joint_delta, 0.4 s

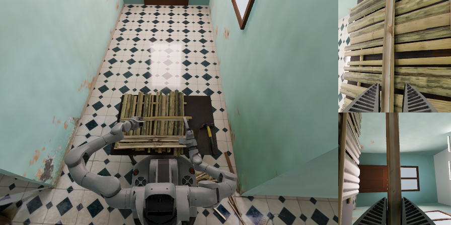R joints -50 -51 -69 -95 -28 -34 -46, 649 -181 139, 96 20 19, -19 0 98, 24. L joints -7 68 91 -120 -12 40 -30, 641 179 137, 59 -25 -77, -79 -1 -61, 40. Camera -122 -40 1408, 55 -1 -83, -2 -100 0

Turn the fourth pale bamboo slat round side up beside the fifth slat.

R495500507500496504503484 L440361472732480456242460
